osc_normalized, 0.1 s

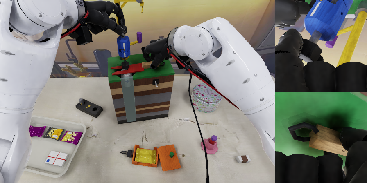R 574 -49 289, -5 42 -90, -99 -13 -1, 15, tips -26 -131 204, -15 -145 199, -30 -119 117, -5 -123 123, 0 -119 94. L 564 39 434, 9 -80 -59, 99 14 -3, 24, tips -3 122 219, 1 150 206, -11 112 130, -3 124 111, 16 121 105. Camera 71 -10 673, 69 2 -72, -2 -100 -4

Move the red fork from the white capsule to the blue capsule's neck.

[0.014, -0.092, 0.005, 0.001, -0.001, 0.011, 1.00, 0.000, 0.000, 0.000, 0.000, 0.000, 0.000, 0.000, 0.000, 0.000, 0.000, 0.000, 0.000, 0.000, 0.000, 0.000, 0.000, 0.000, 0.000, 0.000, 0.000, 0.000, 1.00, 0.000, 0.000, 0.000, 0.000, 0.000, 0.000, 0.000, 0.000, 0.000, 0.000, 0.000, 0.000, 0.000, 0.000, 0.000]
